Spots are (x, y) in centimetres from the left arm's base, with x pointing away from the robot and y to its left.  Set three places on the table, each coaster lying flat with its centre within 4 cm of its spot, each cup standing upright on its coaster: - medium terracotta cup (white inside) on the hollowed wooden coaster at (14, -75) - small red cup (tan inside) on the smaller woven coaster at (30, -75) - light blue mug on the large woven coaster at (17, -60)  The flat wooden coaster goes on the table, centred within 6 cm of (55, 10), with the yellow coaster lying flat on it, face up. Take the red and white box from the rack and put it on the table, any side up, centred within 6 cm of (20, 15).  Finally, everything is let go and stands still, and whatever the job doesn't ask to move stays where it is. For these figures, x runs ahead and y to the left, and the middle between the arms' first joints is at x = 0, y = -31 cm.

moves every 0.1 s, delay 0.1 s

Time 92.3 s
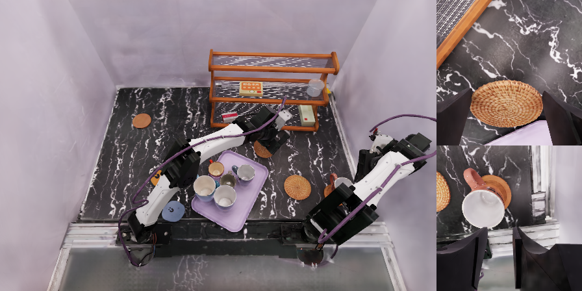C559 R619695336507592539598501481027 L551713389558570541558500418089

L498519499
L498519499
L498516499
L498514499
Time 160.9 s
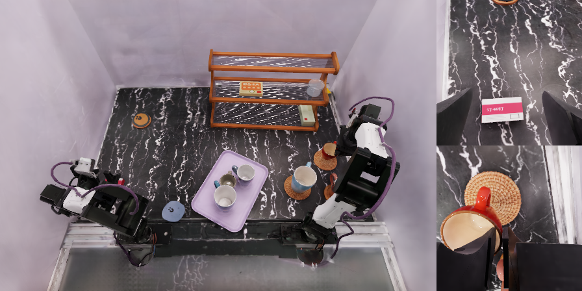C559 R616713373509593536593505465005 L387707352517530594598499482089

R506504499502504500495
R506502499501503500495
R505500500501503500495
R505499500501503500495
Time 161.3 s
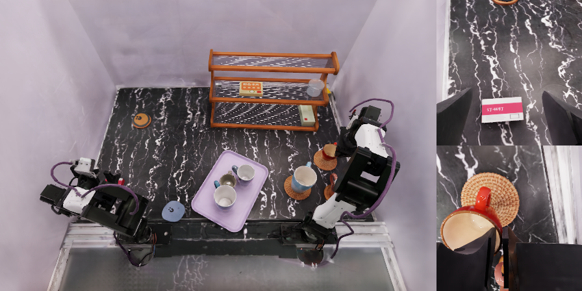C559 R617715373509593536593505464005 L387707352517530594598499482089

R505499500501503500495
R505498500502503500495
R505498500502503500495
R505498500502503500495
R504498499502503500495
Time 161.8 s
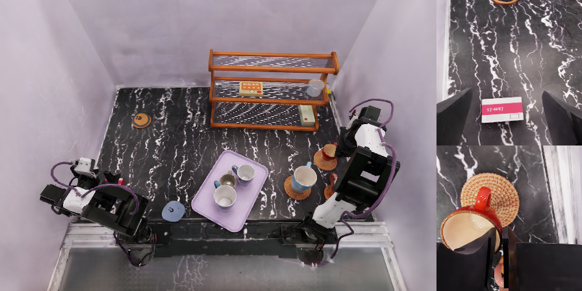C559 R617715373509593536593505464005 L387707352517530594598499482089

R504498499501503500495
R503498499
R502498499
R502498499
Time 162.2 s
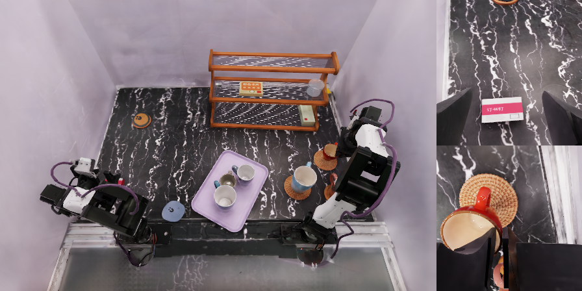C559 R617715373509593537593505463005 L387707352517530594598499482089

R502498499
R502498499
R502498499
R502498499
R501498500
R501498500
hold
R500498500
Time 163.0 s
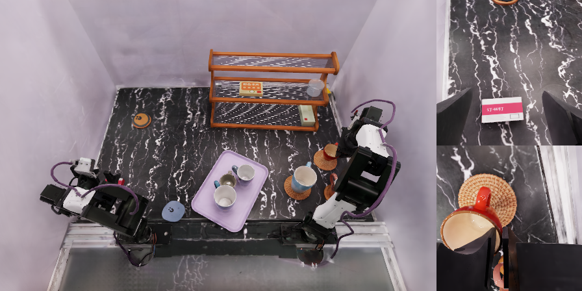C559 R618715373510593536592505462005 L387707352517530594598499482089

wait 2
R500498501
hold
R500504500
R499511500
R499516500
R499517501
R500515503
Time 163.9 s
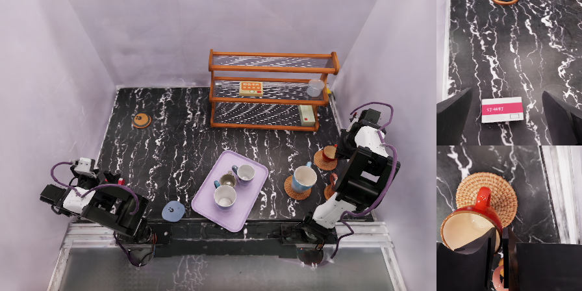C559 R617718372510593536592505462005 L387707352517530594598499482089

R501514504
R501514503
R500513503
R500509503
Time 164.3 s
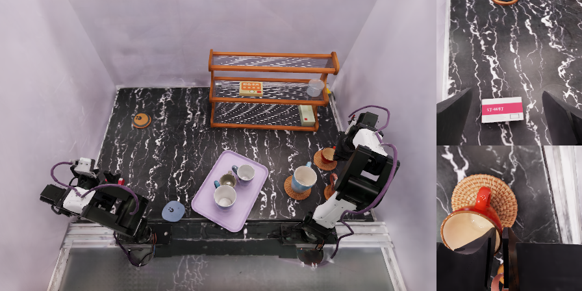C559 R617721372510592537592505461005 L387707352517530594598499482089

R500506503
R500505502
R499505501
R499504500500500500523
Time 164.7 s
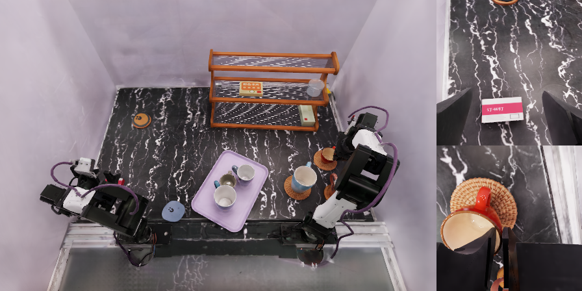C559 R618722373510592538592505461005 L387707352517530594598499482089

R499504499499500500523
R498504499499499500520
R498504499
R498504498
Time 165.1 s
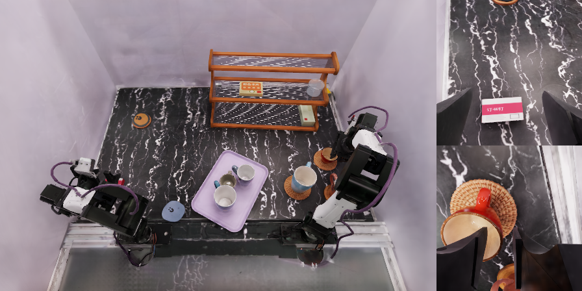C559 R618722373511592538592505461027 L387707352517530594598499482089

R498504498
R498504498
R498504498
R498504498
R498493498
R498483498
R498465498
R499448500
R499442500
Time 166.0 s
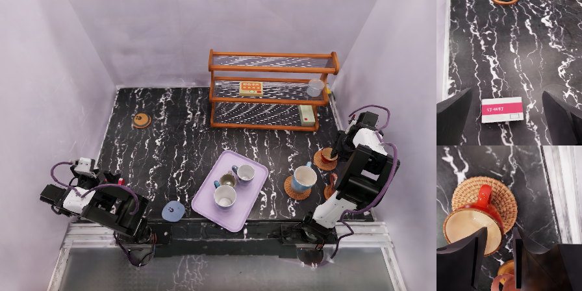C559 R618719373510592537592506461027 L387707352517530594598499482089

R497445496
R494463491
R493479490497499501500
R494489491497499501500
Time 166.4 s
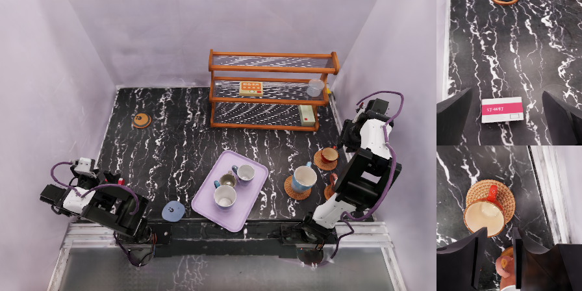C559 R619706375511592539592505461027 L387707352517530594598499482089

R495490494
R497489496
R498488498
R499488499
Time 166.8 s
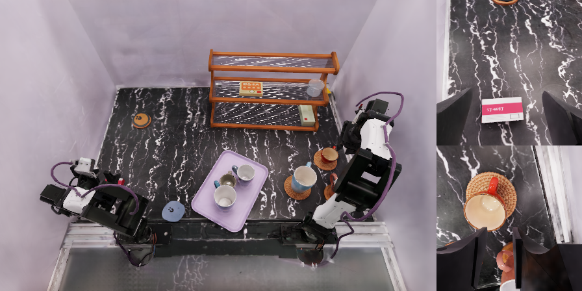C559 R618707373510593536592506461027 L387707352517530594598499482089

R499488499
R499488499
R499488499
R499488500
R499488499
R499488499
R499488499
R499488499
R499488500
R500488500
R500490500
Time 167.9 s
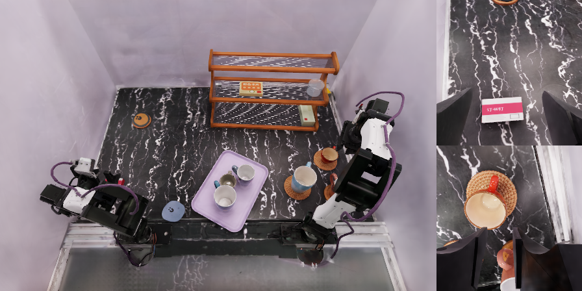C559 R618706373509593536592506461027 L387707352517530594598499482089

R500493499
R500494499
R500494500
R500494500
R500494500
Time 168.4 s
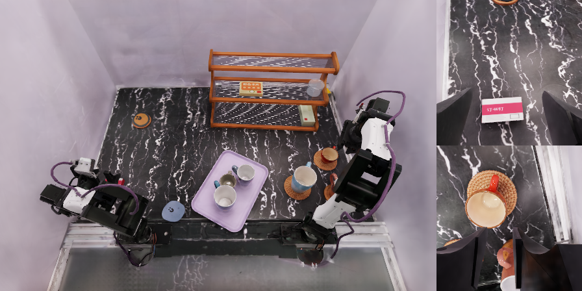C559 R618705373509593536592506461027 L387707352517530594598499482089

R500495500
R500496500
R500496500
R501496500
R500496500
R500496500
R500496501
R500496500
R500496500
R500496500
R500496500
R500496500
R501497501
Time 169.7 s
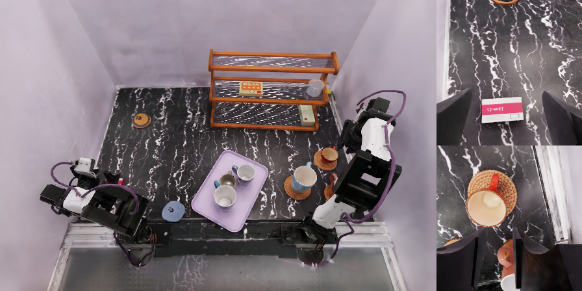C559 R618704373510593536592506461027 L387707352517530594598499482089

done
